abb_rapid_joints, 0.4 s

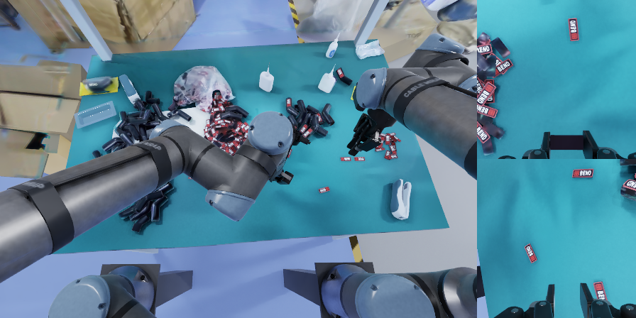R joints -89 -99 -115 -77 108 -77, 393 -343 101, -35 30 -89, 88 -21 -42, 28. L joints -125 -96 -124 -43 89 -5, 314 -85 92, 9 -9 -99, -51 -86 3, 34. Camera 82 -2 761, 39 0 -92, -1 -100 0
T_ROB_R: MoveAbsJ [-89.1,-99.1,-114.9,-77.5,107.7,-76.6], vmax, fine, tool0;
T_ROB_R: g_MoveTo 27.9;
T_ROB_L: MoveAbsJ [-124.8,-96.0,-124.1,-42.7,89.1,-4.7], vmax, fine, tool0;
T_ROB_L: g_MoveTo 33.8;

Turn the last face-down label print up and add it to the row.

T_ROB_R: MoveAbsJ [-90.8,-112.0,-98.0,-119.5,126.8,-72.5], vmax, fine, tool0;
T_ROB_R: g_MoveTo 41.3;
T_ROB_L: MoveAbsJ [-132.1,-93.4,-143.0,6.2,90.1,-14.8], vmax, fine, tool0;
T_ROB_L: g_MoveTo 0.0;
